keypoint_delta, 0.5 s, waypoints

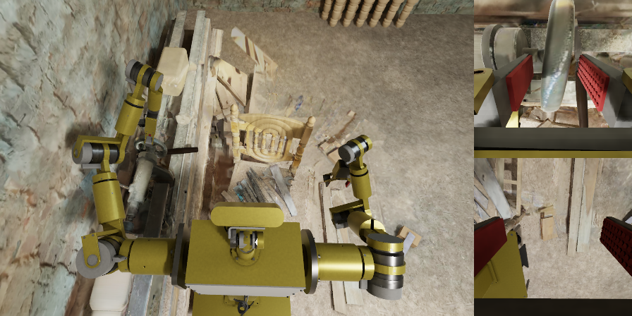R 466 1157 547, 2 100 -1, 100 -2 -5, 83. L -379 940 664, -33 94 0, 1 1 100, 45. Camera 1445, 0 86 52, 100 1 0

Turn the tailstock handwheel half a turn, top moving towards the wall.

R500500500500500500500500500 L582555492430459509428461500
